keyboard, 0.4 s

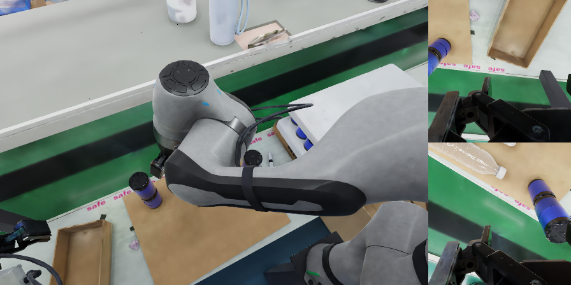R -118 563 276, -22 97 10, -48 -1 -88, 88. L -378 503 43, -10 99 14, -82 0 -57, 88. Camera 852, 0 87 50, 100 0 0

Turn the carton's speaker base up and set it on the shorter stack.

R> d51 r20 w13 k1 e4 l2
